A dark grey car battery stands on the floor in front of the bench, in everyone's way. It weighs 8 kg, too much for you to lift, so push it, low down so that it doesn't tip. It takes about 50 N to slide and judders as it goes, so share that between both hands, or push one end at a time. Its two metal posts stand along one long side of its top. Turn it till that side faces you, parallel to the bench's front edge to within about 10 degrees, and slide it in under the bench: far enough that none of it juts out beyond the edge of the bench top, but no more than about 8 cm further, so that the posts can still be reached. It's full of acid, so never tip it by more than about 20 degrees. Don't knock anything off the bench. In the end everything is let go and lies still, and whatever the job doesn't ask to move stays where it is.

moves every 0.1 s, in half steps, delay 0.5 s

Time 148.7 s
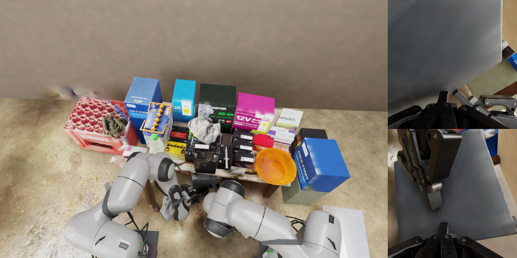C556 R531849373454519587520407531000e525721304 L522850371582514555543421457000e446722349

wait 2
R490504489499504503500 L490506491491506511500
R481510477499508503500 L481514481484510522500
R461522478496510506500 L463522479479514532500
R445528487494512508500 L447522482479516537500
R434536499493514509500 L436520486481516538500
R431542509490514508500 L432522486483516538500
R431544513488516508500 L431520484487516536500
R433544515488516508500 L431518479489516536500
R433536515489514510500 L430514480493516534500
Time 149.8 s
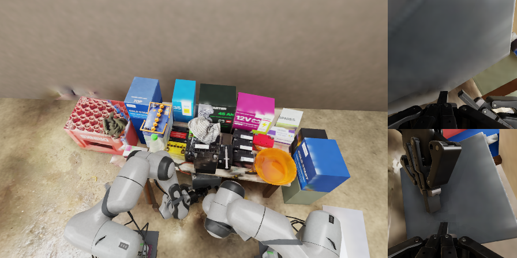C556 R528850369454520587522408533000e525721304 L519854370582524551548423459000e447719350

R432528511489514512500 L427508479494514532500
R449522524492514513500 L445498494498514526500
R466518537494516515500 L460490507502512523500
R487510549498514513500 L477484520503508516500
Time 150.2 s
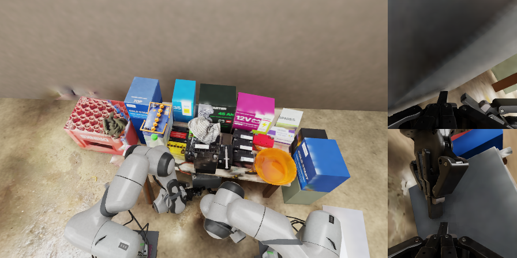C556 R516855368455522587529412537000e524721303 L510858370580541544559430459000e447712351

R503506552500514513500 L483480531506502511500
R508504548501512510500 L483476544506498506500
R510502547503512509500e507518502 L482474553508494504500
R511500551503510508500e507518502 L481472555508494504500
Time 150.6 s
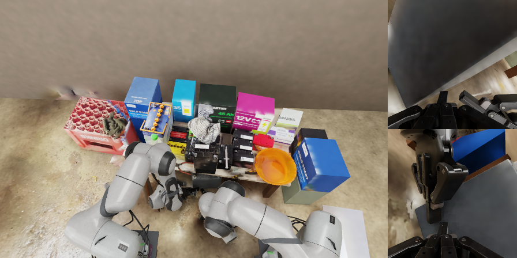C556 R505856368456522587537416540000e525721304 L500861369576552538565438456000e449707351

R511496556505512509500 L480470564508492504500
R511494562507510508500 L479468569510492503500
R510490566509512507500 L479466573510490503500
R510488571509510507500 L478466577511490501500
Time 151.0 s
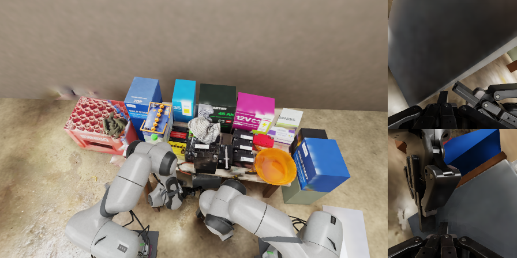C556 R503855372458520588543418539000e526721306 L500861369576554536565441453000e450705351

R511486575511512507500 L478464582511488501500
R510482579511512509500 L476462589511488501500
R509482581511512509500 L476462591511488501500
R509482581511512507500 L476462591511488501500
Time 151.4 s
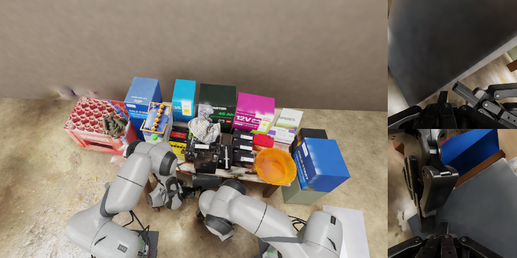C556 R503855372458520589545420539000e526721306 L500861369576554536565441452000e450705351

R511482581513510506500 L476462591511488501500
R511482581513510506500 L476462591511488501500
R511482581513510506500 L476462591511488501500
R511482581513510506500 L476462591511488501500
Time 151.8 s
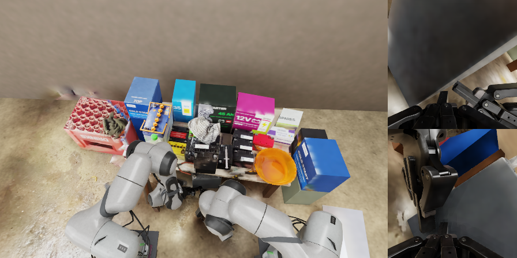C556 R503855372458519589546420539000e526722306 L500861369576554536565441452000e450705351

R511482581513510506500 L476462591511486501500
R511482581513510506500 L476462591511486501500
R511482581511510507500 L476462591511486501500
R511476581513510508500 L474460591511486501500
R511470581513510508500 L478464594511486501500
R512466583516510509500 L481466598511484501500
R512462583516510509500 L484468601511484501500
R510458585518510509500 L485470605511484501500
R510454585518508511500 L489472608511482501500
R509450588518508511500 L492474611511482501500
R510448590520508510500 L493476615511482501500
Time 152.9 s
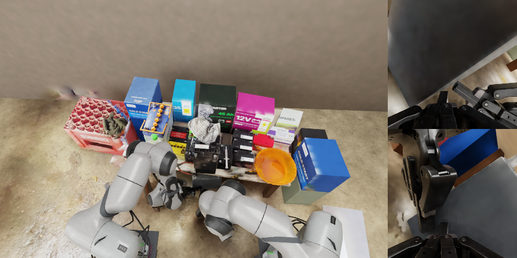C556 R503855372458519589547421539000e526722306 L500861369576554536565441452000e450705351

R509446592520508510500 L494478616511482501500
R509442592520508510500 L494478618511480501500
R508442597521508512500 L495478620511480501500e480490509
R507440599521508512500 L494476623513480500500e478490510
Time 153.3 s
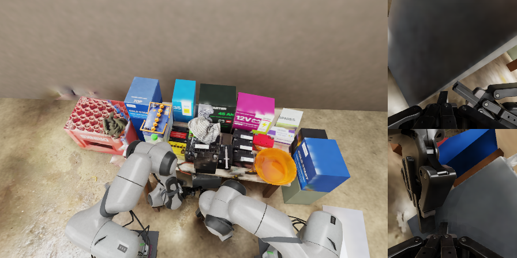C556 R503855372458519589548421539000e526722306 L500861369576554536565441452000e450705351

R506440602523510511500 L492474623513480500500
R506440604523510511500 L491472626513480500500
R505438606523510511500 L489470629513478500500
R507438606523510511500 L488468629515478499500
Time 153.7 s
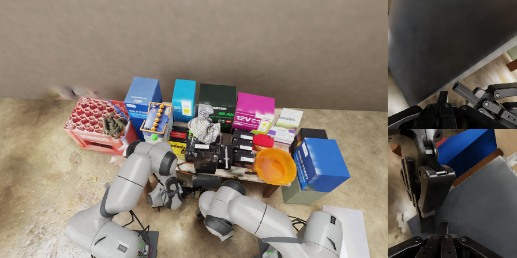C556 R503855372458519589548422539000e526722305 L500861369576554536565441452000e450705351

R507438606523512511500 L491468632515478499500e474486511
R508438607524512513500 L491470634515478499500e472488512
R508438607522512514500 L492468636515478499500
R510440602521512512500 L491466634516478499500e474486511
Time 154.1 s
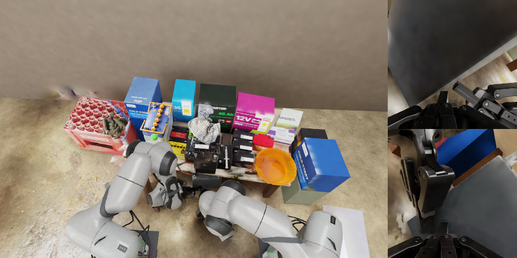C556 R503855372458518589549422539000e526722305 L500861369576555536565441452000e450705351

R511440604521512512500 L495468637516478499500e474488511
R510438609521512512500e515502524 L495466639516478499500
R507440612521514512500 L496468641516478499500
R506442614521514512500 L498468640516478499500
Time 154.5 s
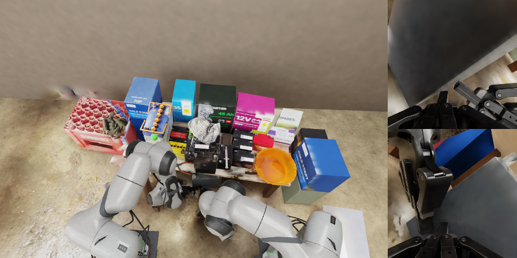C556 R502854373458517589550423539000e526722305 L499861370575555536565441452000e450705351

R508442616521514512500e518502528 L498466640516478497500
R505444619520514510500 L500466640516478497500
R508446614518514511500e518502528 L502466639516478497500e476492510
R507446618518514511500 L503468643518478496500e476494510
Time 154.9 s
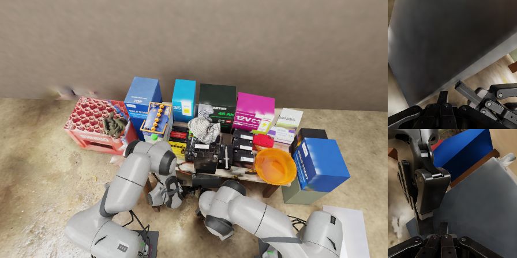C556 R502854373458516589551423538000e526722305 L499860371575555536566442452000e450705351

R507446618518514511500 L505468644518478496500e478496510
R508446616518514511500 L510472645516478497500
R506446621520514510500e519504530 L516474655518476496500e481502507
R507448618518514509500 L520478650516478497500e483506506
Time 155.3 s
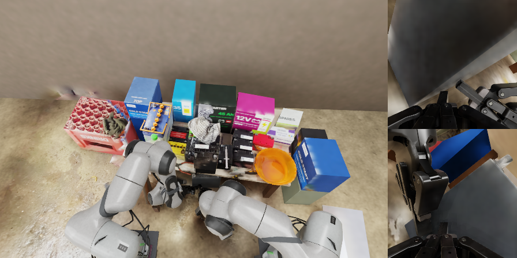C556 R502853374458515589552424538000e526722306 L499860371575555537566442452000e449705351

R508452616518514509500 L522478655518476496500e483510506
R508452614518514509500 L526482650516476497500
R509452611517514507500 L530484659517474494500e485518505
R509454611517514507500 L533486651517476494500e484520503
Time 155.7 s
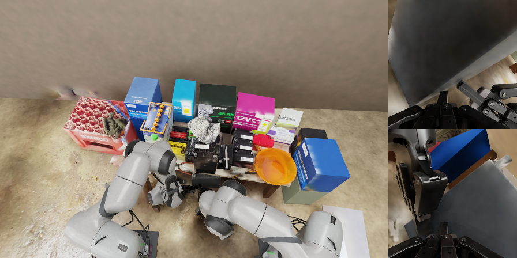C556 R502853374458515590553424537000e526722306 L499861372575555536566442452000e449705351

R510454609517512507500e517502526 L532486648517478494500
R508456609515512507500 L537488650517478494500e486524503
R509456607515512507500 L540488651517478494500e484526503
R509456607515512507500 L538488652517478494500e484526503
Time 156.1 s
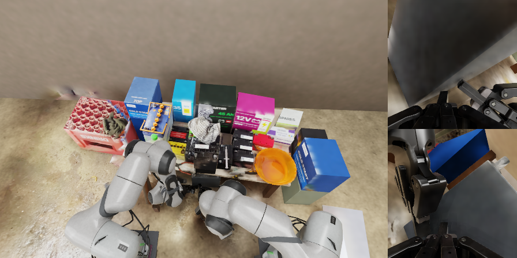C556 R502852375458514590553424537000e526722306 L499861373575556536566443452000e449705351

R500500500500500500500 L500500500500500500500
L500500500500500500500
R500500500 L506498511
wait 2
L501500496
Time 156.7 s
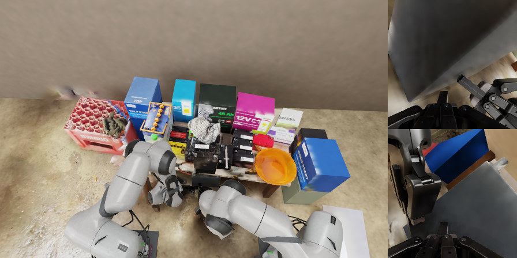C556 R502852375458514590553424536000e526722306 L498861371574557535567443452000e449705351

L501500496
R505494507502502499500 L498496505500496500500
R505488521 L498492518500494500500
R505482534504504501500 L495490529500492500500
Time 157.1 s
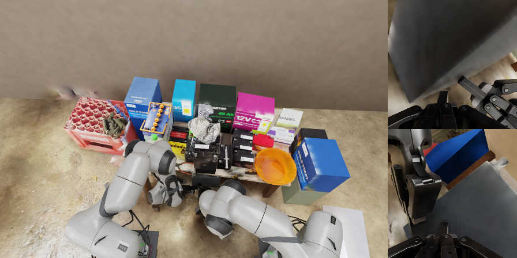C556 R502852375458514590553424536000e526722306 L498861372574557536566443452000e449705351

R506478547507506502500 L496486537502490499500
R506474559508506504500 L496484544504488501500
R506468572510508505500 L498484549504488501500
R508462584511510507500 L498482562506486500500
R510458596513510508500 L500480574508484499500
R511452604514512510500 L500478587511484501500
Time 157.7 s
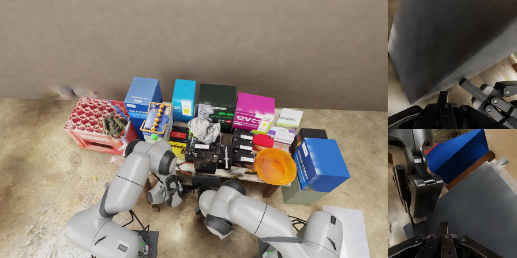C556 R502852375458514590553424536000e526722306 L498861373574557536567443452000e449704351

R515446611517512511500 L500474597511482501500
R517444610517514511500 L501474601513482500500
R518444608517514511500 L502474603513482500500
R518442608517514511500 L501474606513484500500
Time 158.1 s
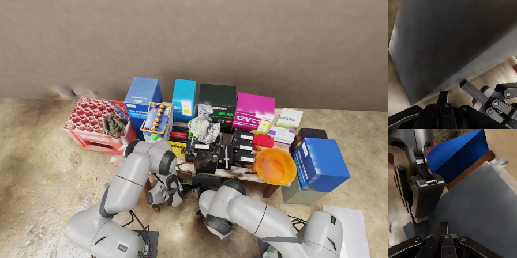C556 R502852375458514590553424536000e526722306 L498861373574557537567443452000e450704351

R520442605518514511500 L501472608515484499500
R520442607518514509500 L500470610515484499500
R520440607518514511500 L499470613515482499500e478490510
R522440607518514511500 L499468614516482499500e478490510
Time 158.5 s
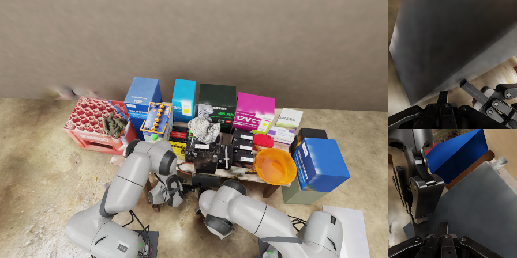C556 R502852376458514590554425537000e526722306 L498861373573557537568444453000e450704351

R522438607518516511500 L498466617516482499500
R523438609518516511500 L496466618516482499500
R523436609518516511500 L495464620516482499500
R523436610520516510500 L496464622518482498500
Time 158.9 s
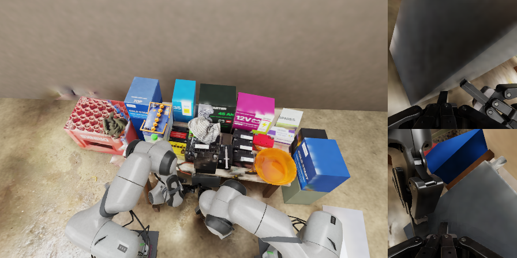C556 R502852376458514590555425537000e526722306 L498861373573557538568444453000e450704351

R523436615520516510500 L496464622518482498500
R522436617520516510500e520492533 L496462624518482498500
R520436620518516511500 L498464628518482498500
R523438617518516509500 L497462626518482496500
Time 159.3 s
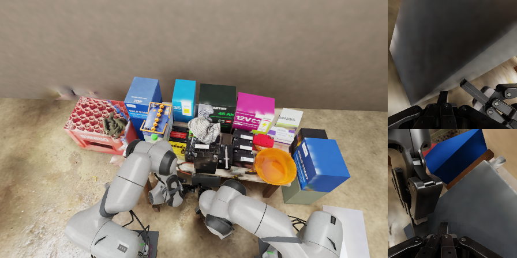C556 R502852376458513590556426537000e526722306 L498861374573557538568444453000e450704351

R525440614518516509500e521492535 L500464623518482496500
R525440614518516509500 L500464623518482496500
R523442617518516509500 L505468623518482496500
R523442615518516509500 L505468625518482496500e474492511
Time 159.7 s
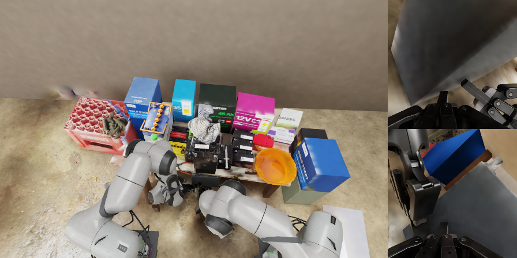C556 R501851376458512590557426537000e526722306 L498861374572557539569444453000e450704351

R525442614518516509500 L510472628518482496500e474492511
R500500500500500500500 L500500500500500500500
R500500500 L500500500
hold
hold
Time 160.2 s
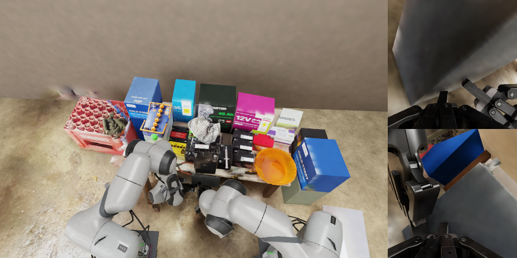C556 R501850377459511590558427536000e526722306 L498860376572557539569445454000e450704351

hold
hold
hold
hold
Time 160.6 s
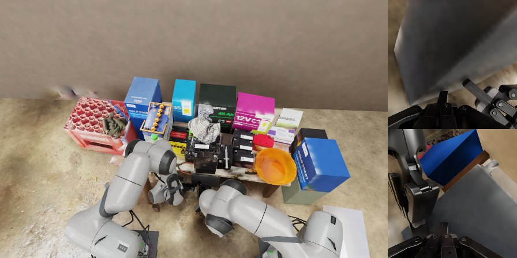C556 R501850378459511590558427535000e526722306 L497860377572557540569445454000e450703351

R504490475501498497500 L491492474491498505500
R508482451503498497500 L482486447482496508500
R511470435506498498500 L480476422479500512500
R513462428508502499500 L483464408479502512500
R522456429510504499500 L491454401482502508500
R531454436511508501500 L496448398483502506500
R531458449510508499500 L496452410485502505500
R541454448511512501540 L486438429488498502540
R549450445511514501540 L475424447490494501540
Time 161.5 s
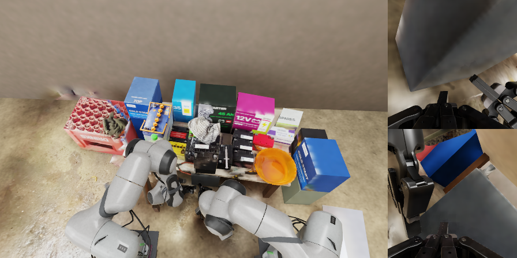C556 R502848373457510590557426536000e525721305 L496861371571561536571444457000e450701351

R554450443513514500540 L471416459491492499540
R543460453509512501540 L476424472495490498540
R539462461509510501540 L479424482497490497540
R534464469509510501540 L481430488498490494540
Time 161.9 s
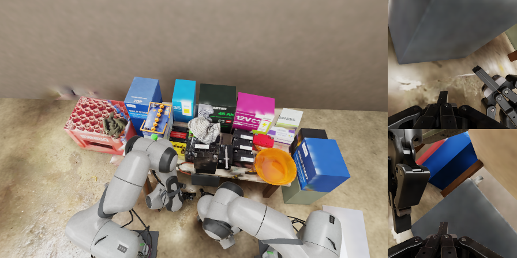C556 R505844363459507591558425532002e523719302 L495856357570564530571442460001e451695350

R533466472509512501538 L483436489500490494538
R529470475509512501529 L486440490500492494528
R524474479507510502519 L489448491501492496518
R521476482507508502510 L491452493501494496508
